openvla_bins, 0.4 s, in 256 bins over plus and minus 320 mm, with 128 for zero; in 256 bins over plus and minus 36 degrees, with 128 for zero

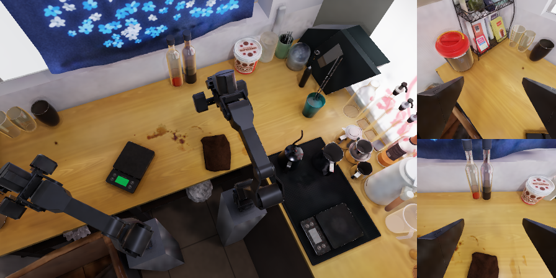R 23 -171 1028, -26 -39 88, 94 -32 14, 86. L -573 136 880, -72 -1 70, 41 -82 40, 86. Camera 1143, 0 -43 -90

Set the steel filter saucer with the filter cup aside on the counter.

134 127 128 128 132 137 255 128 128 128 128 128 128 255
